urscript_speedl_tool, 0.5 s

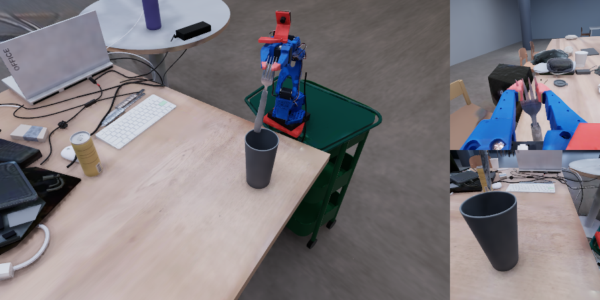R 98 371 645, -38 -7 -92, -92 6 38, 22. Camera 724, 0 69 72, 100 1 0

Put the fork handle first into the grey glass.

speedl(in_tool([-0.090, 0.006, -0.008, 0.00, 0.05, 0.17]), a=5)
rq_move(255)
